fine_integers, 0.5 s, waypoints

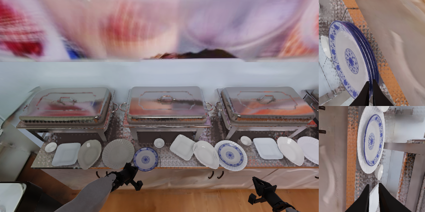R 417 -454 90, 89 20 -40, 39 9 91, 12. L 491 192 42, 55 -46 -69, -53 45 -72, 5. Base. Camera 159 62 980, 66 -1 -75, 0 -100 0
41665,-45367,8957,13615,17035,11116,1202,49142,19160,4186,-11052,23769,-10083,490,0,0,0

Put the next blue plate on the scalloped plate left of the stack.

41680,-45443,8963,13656,17082,11040,1227,47649,20666,5186,-10704,23220,-10924,122,0,0,0
